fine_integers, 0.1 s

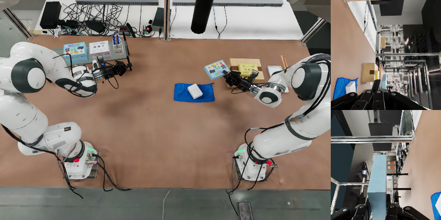R 468 -362 227, 57 82 1, 1 1 -100, 27. L 502 234 251, 43 -90 -2, 1 -2 100, 0. Camera -204 25 1159, 40 -2 -91, 1 -100 2
46828,-36211,22681,-15093,4704,-4797,2660,50176,23356,25065,15667,3503,3433,0

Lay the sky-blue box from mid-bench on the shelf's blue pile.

46539,-31961,22869,-15398,3840,-3841,18,48494,20537,25554,15557,2481,2480,10
